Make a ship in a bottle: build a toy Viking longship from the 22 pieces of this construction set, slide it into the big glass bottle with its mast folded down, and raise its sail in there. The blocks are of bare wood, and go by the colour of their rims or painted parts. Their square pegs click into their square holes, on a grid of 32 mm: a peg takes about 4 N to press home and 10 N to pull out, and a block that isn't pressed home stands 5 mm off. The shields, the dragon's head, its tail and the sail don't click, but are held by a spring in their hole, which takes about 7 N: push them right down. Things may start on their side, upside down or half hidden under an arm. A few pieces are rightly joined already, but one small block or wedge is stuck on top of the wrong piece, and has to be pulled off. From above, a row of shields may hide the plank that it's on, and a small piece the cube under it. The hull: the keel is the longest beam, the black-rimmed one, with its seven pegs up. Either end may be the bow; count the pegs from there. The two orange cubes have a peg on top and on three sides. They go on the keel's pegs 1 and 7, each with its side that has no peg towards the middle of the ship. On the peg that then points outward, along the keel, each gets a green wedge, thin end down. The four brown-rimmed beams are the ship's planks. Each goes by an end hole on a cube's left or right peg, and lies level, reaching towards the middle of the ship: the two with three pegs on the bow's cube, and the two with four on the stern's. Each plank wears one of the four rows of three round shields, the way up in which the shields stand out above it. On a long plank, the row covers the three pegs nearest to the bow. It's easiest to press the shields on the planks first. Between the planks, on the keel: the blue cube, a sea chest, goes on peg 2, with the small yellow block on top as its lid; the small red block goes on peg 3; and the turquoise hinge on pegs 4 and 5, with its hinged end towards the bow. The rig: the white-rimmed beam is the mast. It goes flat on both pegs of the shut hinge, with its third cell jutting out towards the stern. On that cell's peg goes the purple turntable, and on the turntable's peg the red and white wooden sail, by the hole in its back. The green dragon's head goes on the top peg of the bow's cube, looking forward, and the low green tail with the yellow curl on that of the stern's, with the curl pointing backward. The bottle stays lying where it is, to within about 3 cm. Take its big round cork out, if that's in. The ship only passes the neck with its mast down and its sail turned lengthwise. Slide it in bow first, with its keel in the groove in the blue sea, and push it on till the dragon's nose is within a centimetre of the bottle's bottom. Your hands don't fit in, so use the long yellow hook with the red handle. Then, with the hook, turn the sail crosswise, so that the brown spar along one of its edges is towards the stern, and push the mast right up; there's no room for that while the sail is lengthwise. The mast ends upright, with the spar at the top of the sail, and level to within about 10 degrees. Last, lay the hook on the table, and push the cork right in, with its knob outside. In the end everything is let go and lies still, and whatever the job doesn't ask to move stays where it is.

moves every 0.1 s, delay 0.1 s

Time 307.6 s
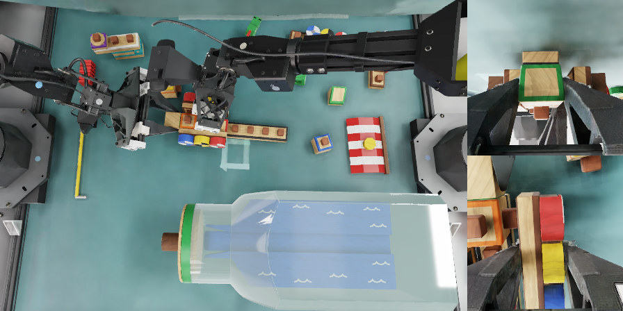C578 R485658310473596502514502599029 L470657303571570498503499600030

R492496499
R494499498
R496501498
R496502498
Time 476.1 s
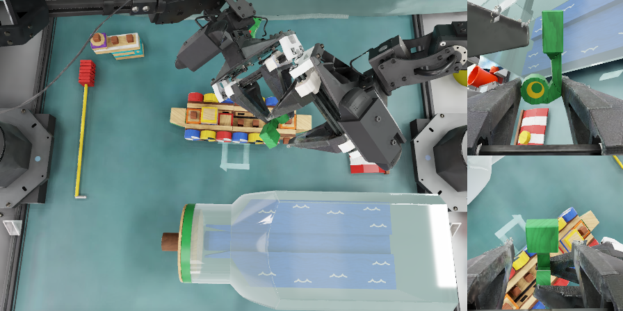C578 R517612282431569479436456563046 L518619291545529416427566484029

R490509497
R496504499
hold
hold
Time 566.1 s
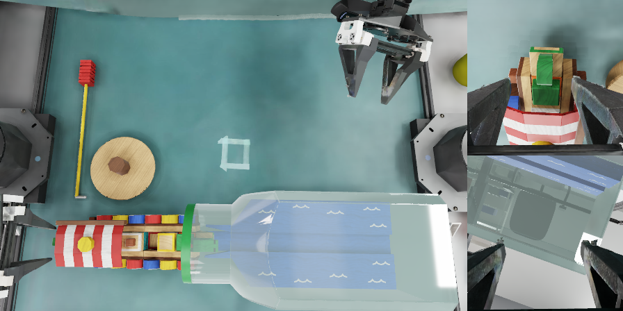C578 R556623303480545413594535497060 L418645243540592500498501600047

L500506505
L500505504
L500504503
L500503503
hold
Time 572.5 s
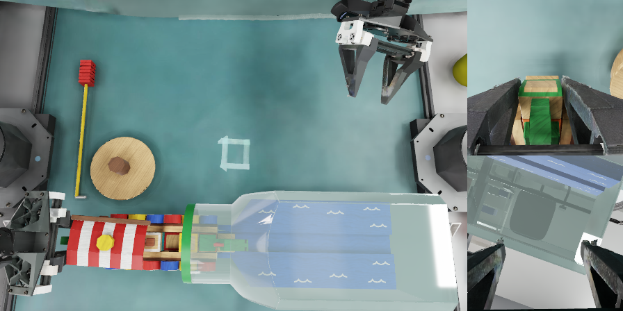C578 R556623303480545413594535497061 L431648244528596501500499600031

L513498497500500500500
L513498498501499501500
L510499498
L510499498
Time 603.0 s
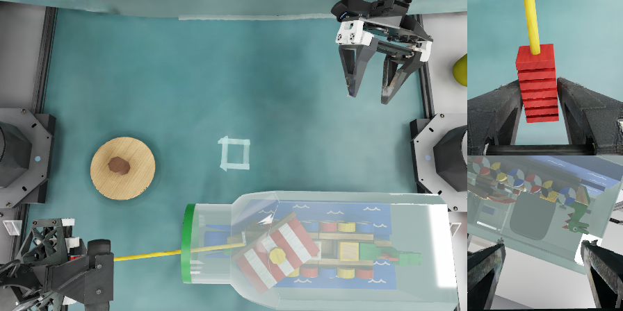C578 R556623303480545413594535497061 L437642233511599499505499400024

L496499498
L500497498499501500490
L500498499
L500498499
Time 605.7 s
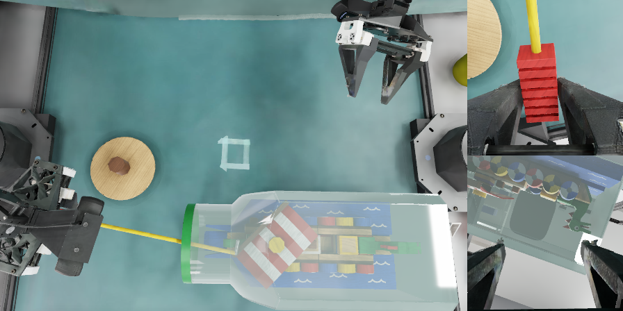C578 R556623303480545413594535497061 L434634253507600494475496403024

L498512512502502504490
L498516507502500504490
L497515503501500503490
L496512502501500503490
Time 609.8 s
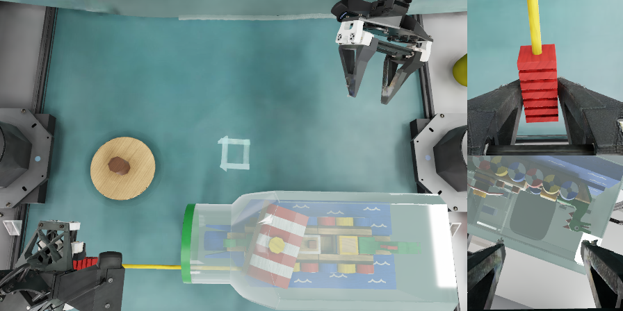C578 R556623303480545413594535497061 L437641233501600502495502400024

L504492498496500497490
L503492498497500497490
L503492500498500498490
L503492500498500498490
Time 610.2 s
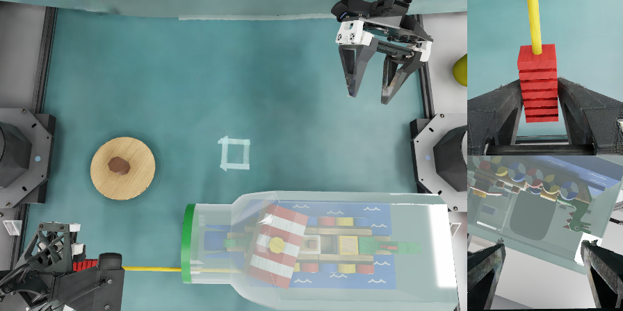C578 R556623303480545413594535497061 L437640232502600500495500400024

L503492500498500498490
L503493500498500498490
L503493500498500498490
L502494500
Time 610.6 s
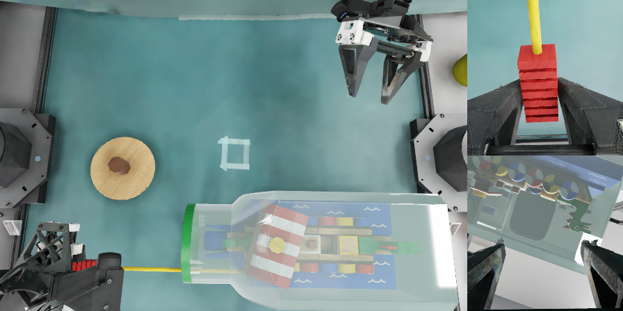C578 R556623303480545413594535497061 L437640232502600499495499400024

L502496500
L501498500
hold
hold
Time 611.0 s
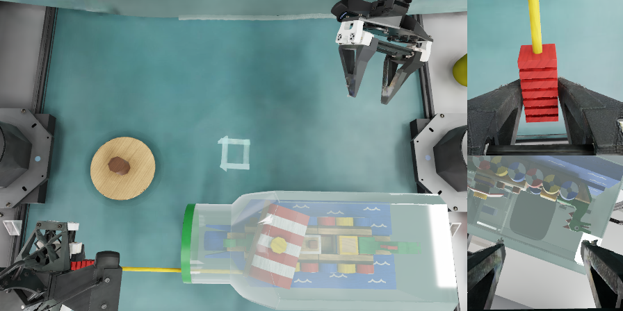C578 R556623303480545413594535497061 L438639232503600498495499400024

hold
L497499504499502499490
L492498508498504498490
L487499510499503499490
L484500509501500500490
L491496505
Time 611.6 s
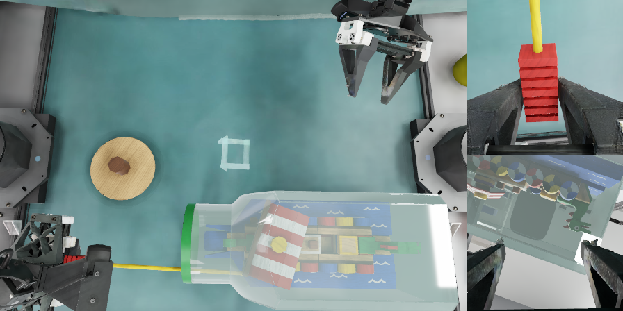C578 R556623303480545413594535497061 L436637235505600496492497400024

L498492502500500500490
L500494501
L501496498
L500501497501499501490
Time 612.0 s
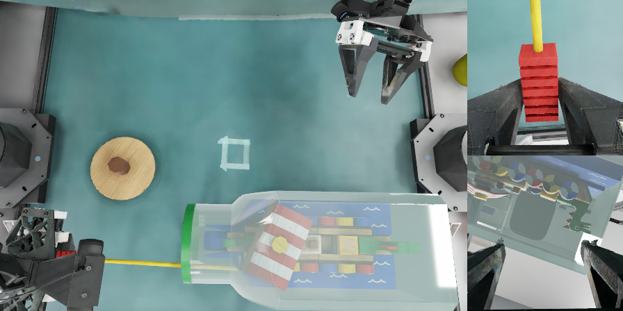C578 R556623303480545413594535497061 L434636236505600497492497400024

L498504496502499502490
L498505496
L499504497
L499503497
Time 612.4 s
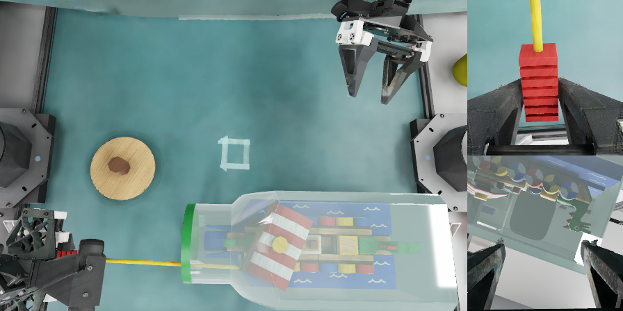C578 R556623303480545413594535497061 L434636236505600497493498400024

L499503497
L498503497
L499503497
L499502497
L499501499
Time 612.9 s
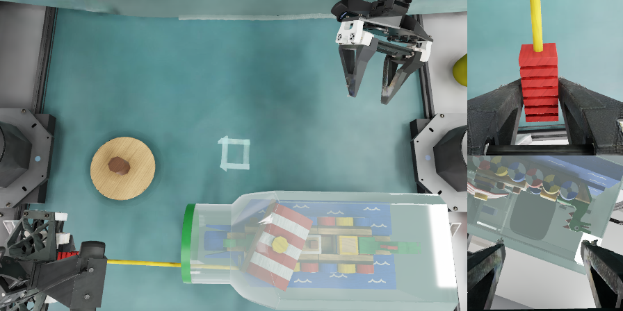C578 R556623303480545413594535497061 L434636236504600498493498400024

hold
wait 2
L497501501498500500490
L496501502497500499490
L497498511
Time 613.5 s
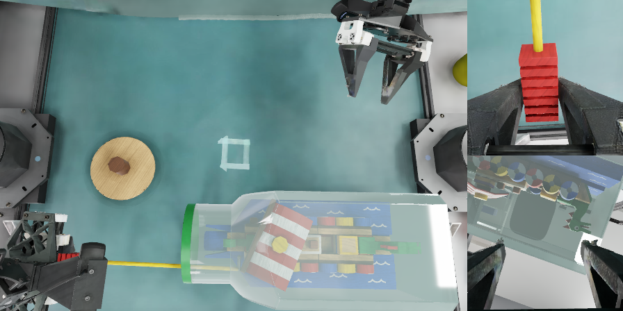C578 R556623303480545413594535497061 L434636235504600497494498400024

L497495520500500498490
L504493520501500498490
L510492515500500497490
L508495510
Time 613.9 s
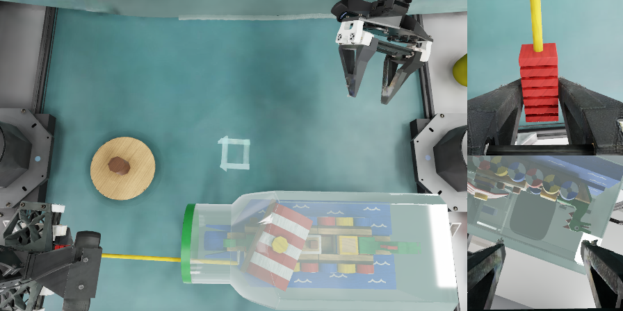C578 R556623303480545413594535497061 L434635239506600496493497400024

L505496506
L501499505500500500490
L499502506
L499502506
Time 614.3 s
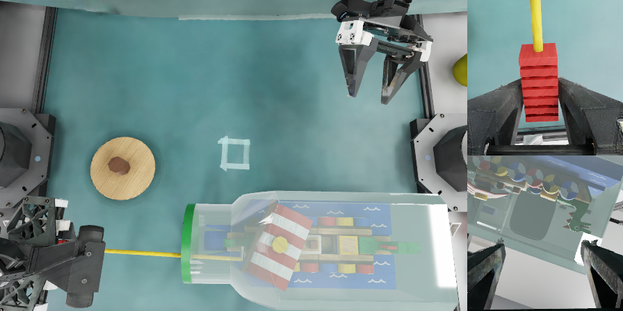C578 R556623303480545413594535497061 L435634240507600497493497400024

L499501505
L498502505
L499501505
L499501505
L498502505
L499501504
L499501502
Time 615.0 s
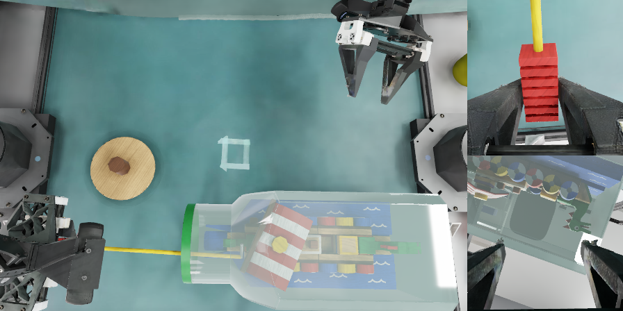C578 R556623303480545413594535497061 L435634241507600497493497400024

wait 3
L504503498501499501490
L507506497
L507505491
L507502485500497500490
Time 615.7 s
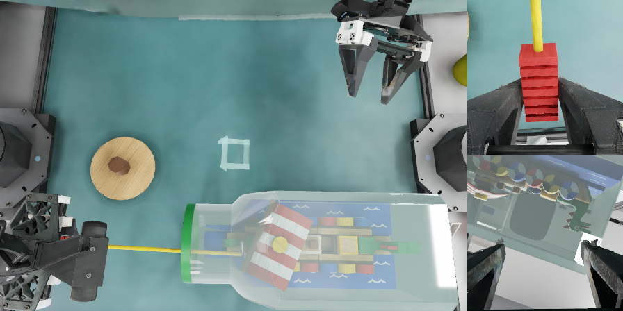C578 R556623303480545413594535497061 L435636241506600498493498400024

L507500482
L506500482500498500490
L507500482
L507499484500499499490
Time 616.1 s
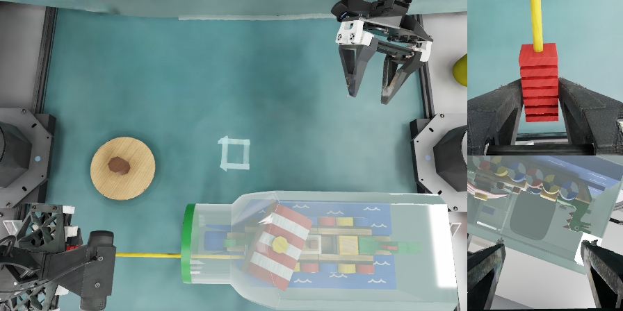C578 R556623303480545413594535497061 L437637237505600498497498400024

L505499488
L503499492
L503496496
L503492498
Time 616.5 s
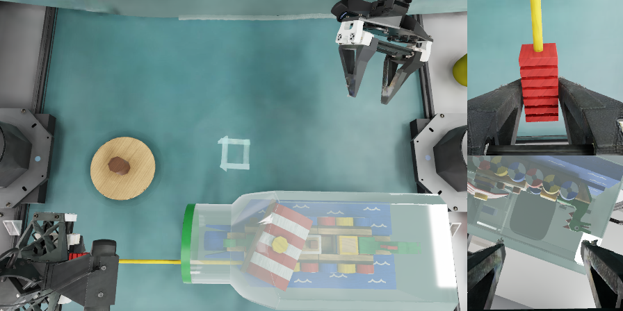C578 R556623303480545413594535497061 L438637235506600498497498400024

L503493499
L502494498
L503495497
L503495497
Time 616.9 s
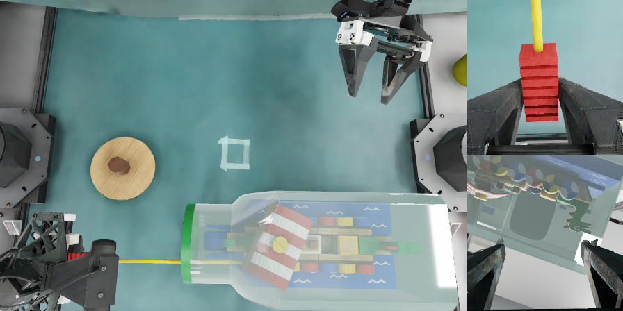C578 R556623303480545413594535497061 L438636235505600499497499400024

L504495497
L503495497
L503496497
L502497498
L501498499
L501498499
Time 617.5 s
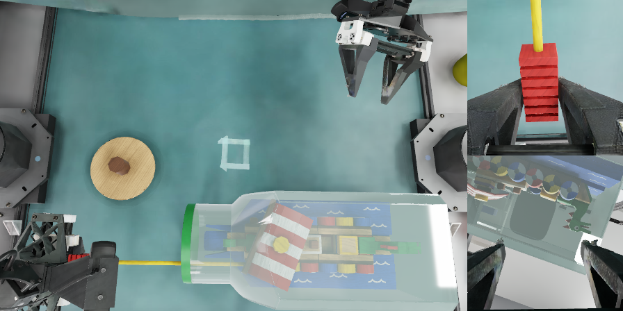C578 R556623303480545413594535497061 L439635235506600498497498400024

hold
hold
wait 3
L497506502
L494511505500501500490
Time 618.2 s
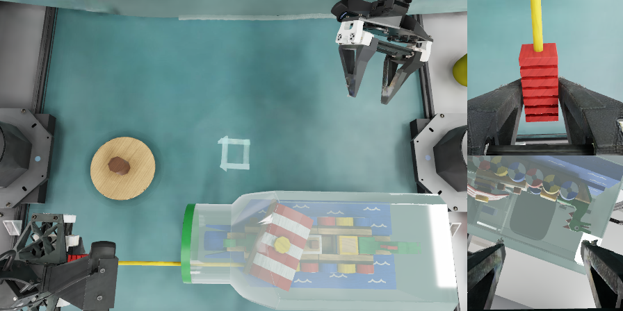C578 R556623303480545413594535497061 L439635235506600498497498400024

L486507511506503501490
L480501517511504502490
L483501516515504502490
L490503513517504502490
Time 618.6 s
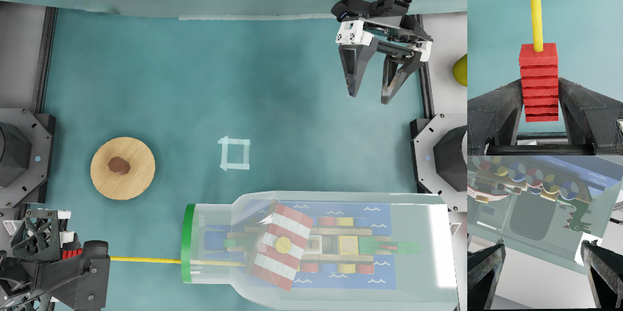C578 R556623303480545413594535497061 L436635238507600504494504400024

L494504512518503502490
L496503511519503501490
L496501511519503501490
L496501511518503501490
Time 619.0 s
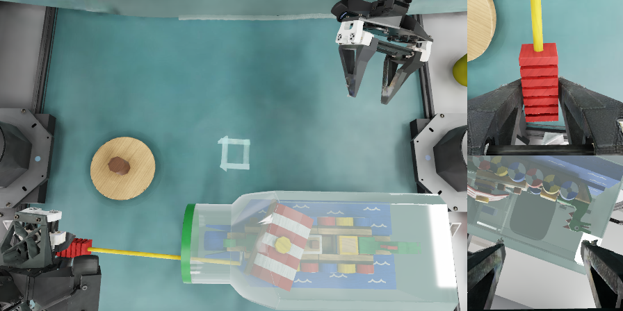C578 R556623303480545413594535497061 L435634241508597523490524403024

L496501512518502501490
L496501512518502500490
L498500511519503499490
L500500511520504499490
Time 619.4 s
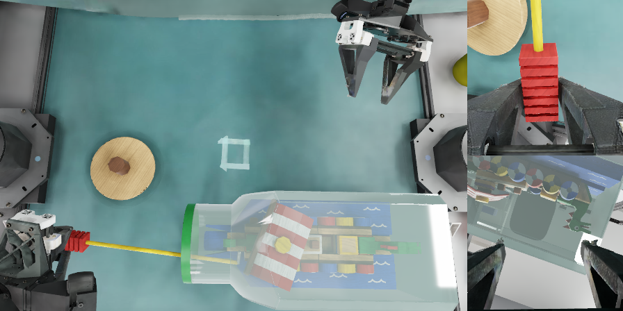C578 R556623303480545413594535497061 L434634245510591541486542410024

L500499511521504498490
L500499511521503498490
L500499511521503498490
L501498511521504497490
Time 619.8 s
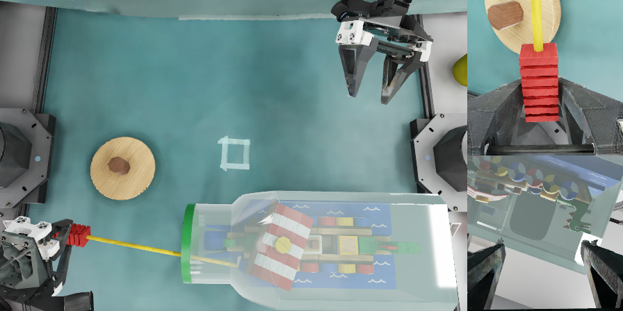C578 R556623303480545413594535497061 L435633248515579559483561423024

L500499513521504497490
L499499515522504498490
L498501512516502499490
L497502509509500500490
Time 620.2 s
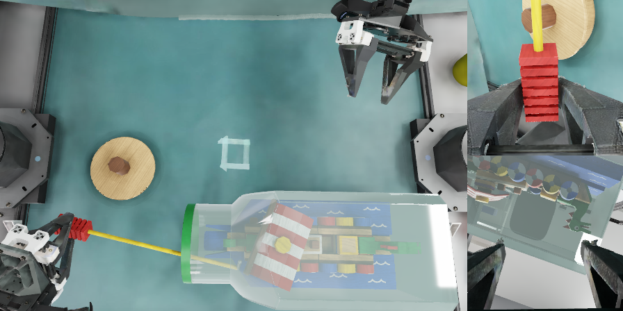C578 R556623303480545413594535497061 L436632251521563575482577440024

L498502504504500499490
L500503501502500499490
L499503501
L498503502
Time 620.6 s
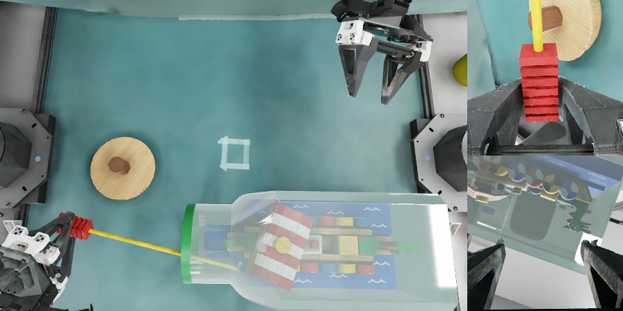C578 R556623303480545413594535497061 L436632250521563575482578440024

L498502502
L498502502
L498502502
L498502502
L498501502
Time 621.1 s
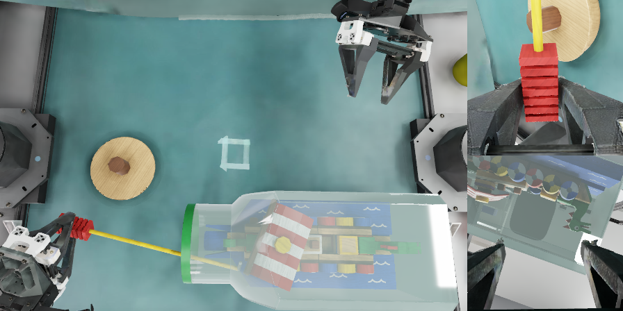C578 R556623303480545413594535497061 L436632250522562575482578440024

L499501502
L499501502
L499501502
L499500502
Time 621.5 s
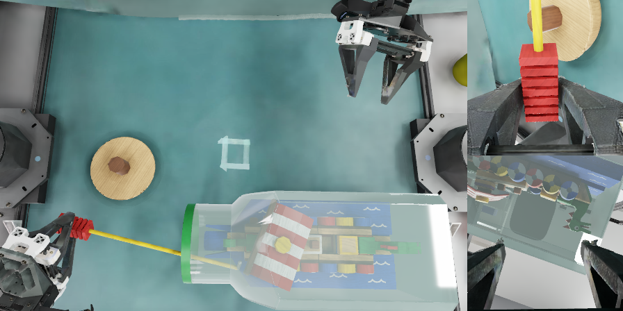C578 R556623303480545413594535497061 L436632251521561576482579441024

L499500502
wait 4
L504494500498500500490
L508489500497500500490
L511491499498500500490
L513496497499500500490
L514499495
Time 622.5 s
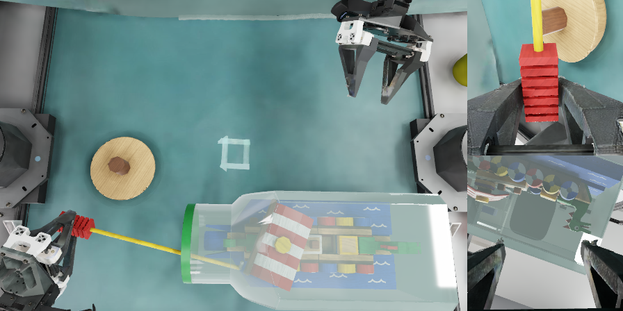C578 R556623303480545413594535497061 L438631251522561576481579442024

L514501492498500500490
L514500493
L513500495
L510499497
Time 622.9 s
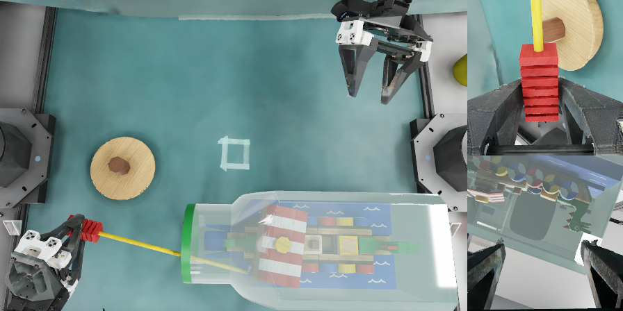C578 R556623303480545413594535497061 L440632250522561576481579442024

L507499498
L503498499
L500498501500499499490
L499498501
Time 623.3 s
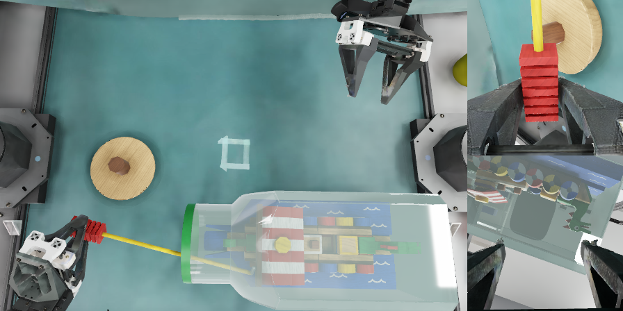C578 R556623303480545413594535497061 L441632249522561576481579442024

L499498501
hold
hold
L494498502495499501490
L488497503490498503490
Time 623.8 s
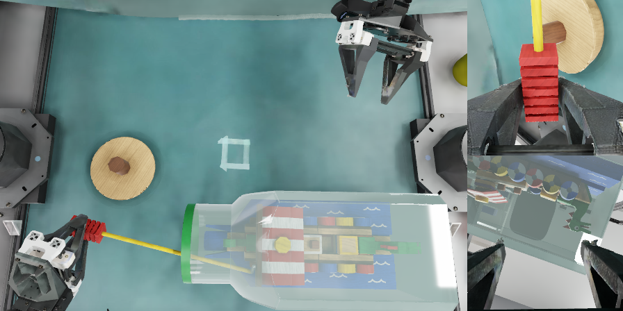C578 R556623303480545413594535497061 L441632250521561576481579442024

L491494501485498504490
L497492497482498505490
L500491498481497506490
L500492498481497507490
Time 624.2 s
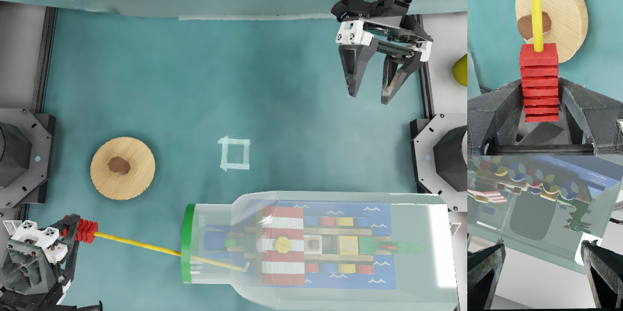C578 R556623303480545413594535497061 L439630249516574566479568429024

L500491497481497507490
L501491496481497506490
L501490496480497506490
L501490495480497506490
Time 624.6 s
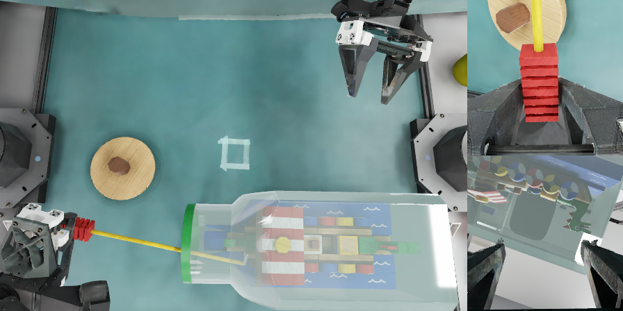C578 R556623303480545413594535497061 L438628250506586550476550417024

L503490494480497506490
L505490494480496505490
L506490494479496505490
L507489494479495505490
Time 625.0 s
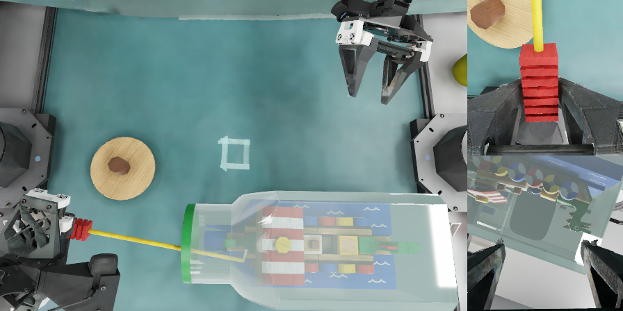C578 R556623303480545413594535497061 L438625249495596528477526406024

L507489494479496505490
L508489494480496505490
L508489494480496504490
L508488493479495504490
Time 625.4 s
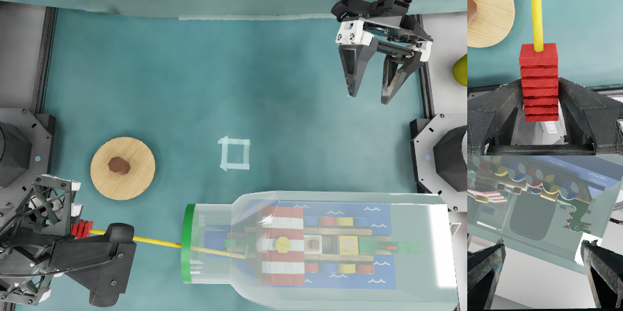C578 R556623303480545413594535497061 L439623249485599506481503402024

L508490494481495506490
L508492494483495508490
L509492494483495508490
L510491493482495508490
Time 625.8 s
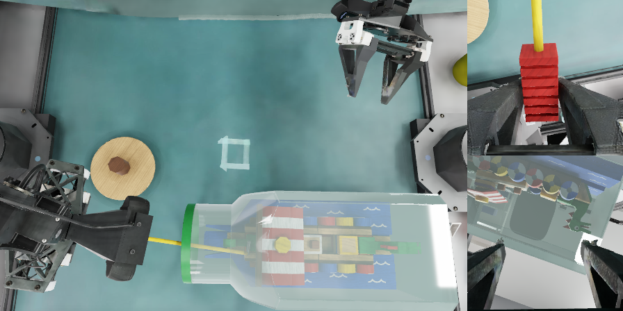C578 R556623303480545413594535497061 L440621249477597488487485402024

L509493494487497504490
L507496495493498501490
L506498496497500499490
L508499497498500498490
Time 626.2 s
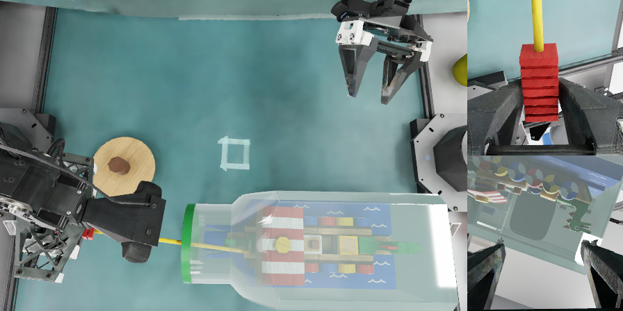C578 R556623303480545413594535497061 L442619248472593477492474404024

L507499497498500498490
L506499497
L506498497
L506498497
L505498497
L505498497
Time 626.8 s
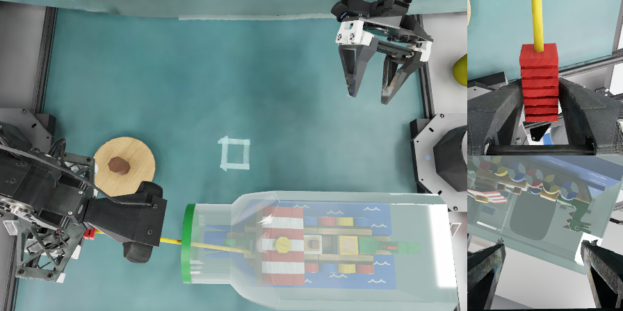C578 R556623303480545413594535497061 L442619248472593477492474404024

L504499498
L503499498
L502499499
hold
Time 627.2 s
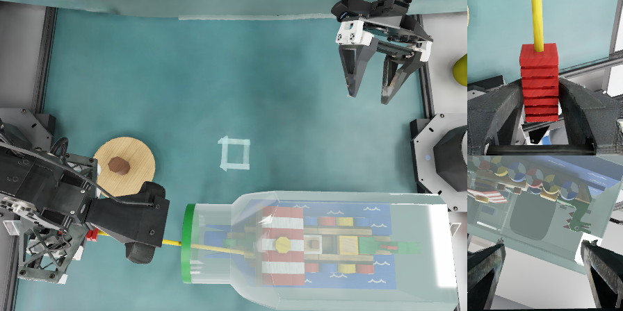C578 R556623303480545413594535497061 L443619248473593476492473404024

hold
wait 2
R497491498502492505500
R494482494504484510500
R489470488507473517495
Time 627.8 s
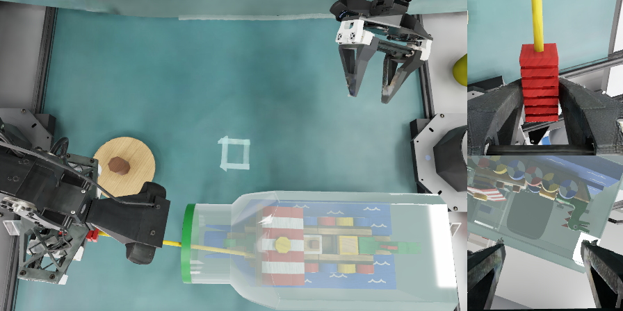C578 R555621302483545412593538501061 L444619248473593476492473404024

R487462483509466521495
R487460476510459524490
R487462472512455526492
R487470468512455526490
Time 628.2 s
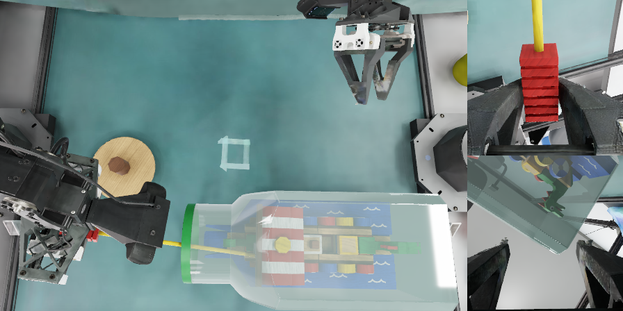C578 R550608294512554417566558547050 L444619248473593476492473404024

R488477466512457526493
R488485465511458525490
R487489465511459525493
R487493464510460525491
